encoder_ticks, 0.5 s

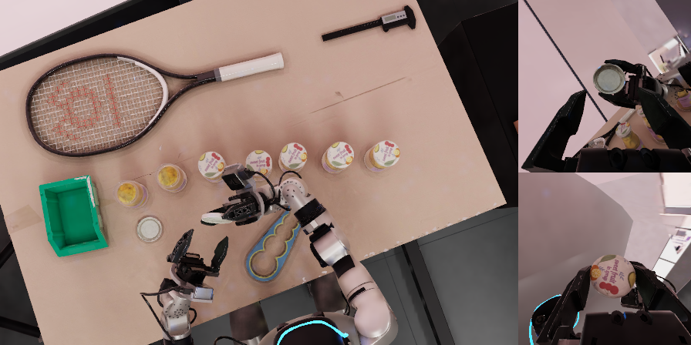R joints -70 -4 8 56 87 69 62, 300 89 290, -5 71 71, 11 71 -70, 58. L joints -3 42 6 -24 -22 -27 -24, 268 117 267, 57 -67 47, -39 -73 -56, 72. Camera 250 20 1392, 10 -3 -99, -32 -95 0
1249,2004,2133,2686,3040,2836,2757,58,2011,2521,2119,1777,1795,1744,1775,72

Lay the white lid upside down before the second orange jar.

1249,2005,2133,2686,3040,2835,2758,44,1861,2518,2046,1754,1832,1891,1838,72
